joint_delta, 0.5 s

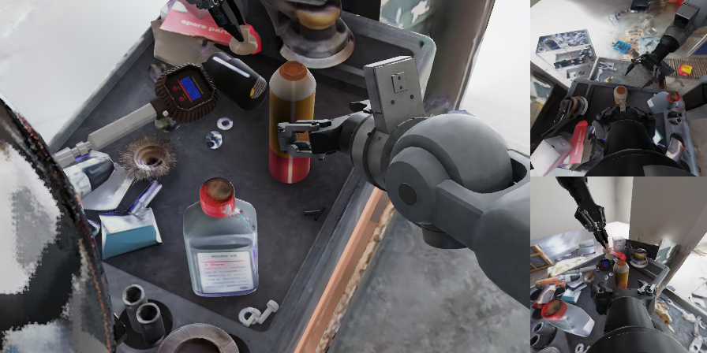R joints -147 -70 102 99 106 -19 16, 523 200 168, 41 71 -58, 87 -50 0, 91. L joints 126 23 -96 -79 -41 33 79, 529 320 230, 18 -46 -87, -93 -36 0, 13. Camera 31 -119 790, 48 39 -79, 63 -78 0

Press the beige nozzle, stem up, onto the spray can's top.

R500500500500500500500501 L469526564512454478473487
